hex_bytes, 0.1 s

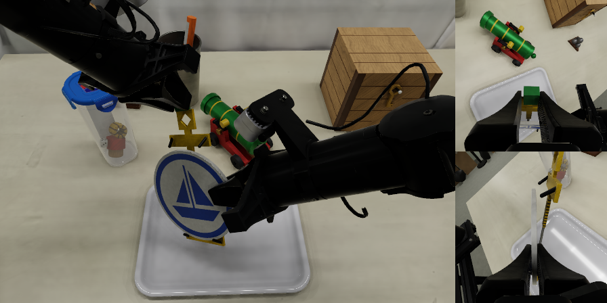R -1 331 203, -75 64 18, 51 38 77, 5. L -61 262 294, 53 81 25, 83 -44 -35, 17. Camera 484, 1 78 63, 100 -2 0

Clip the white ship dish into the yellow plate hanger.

804811802805806841FFF800800800800800800FFF
